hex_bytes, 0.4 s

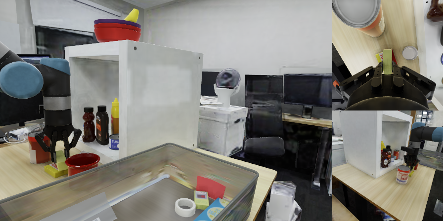R -326 277 620, 0 100 0, 83 0 56, 24. Camera 330, 1 18 98, 100 -4 0

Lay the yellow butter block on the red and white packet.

8008017F780080080079B
